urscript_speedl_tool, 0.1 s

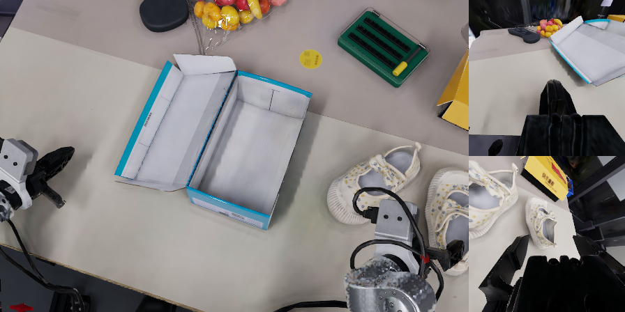R 294 762 180, 72 48 50, 67 -66 -33, 75. L -279 815 341, 58 34 74, 79 -1 -61, 0. Camera 883, 0 93 38, 100 0 0

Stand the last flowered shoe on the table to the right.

speedl(in_tool([0.008, 0.012, -0.032, 0.00, 0.18, 0.14]), a=5) # right
rq_move(0) # right
speedl(in_tool([0.000, 0.000, 0.000, 0.00, 0.00, 0.00]), a=5) # left
rq_move(255) # left
